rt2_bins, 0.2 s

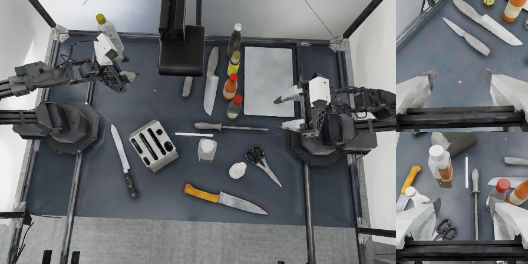R 1 -244 298, -1 81 -58, 100 1 0, 62. L 154 212 235, 45 -62 -64, -80 -60 1, 61. Camera -267 -27 1037, 26 1 -96, 5 -100 0

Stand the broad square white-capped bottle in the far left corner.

0 128 128 128 128 128 128 0 114 114 129 130 129 115 0
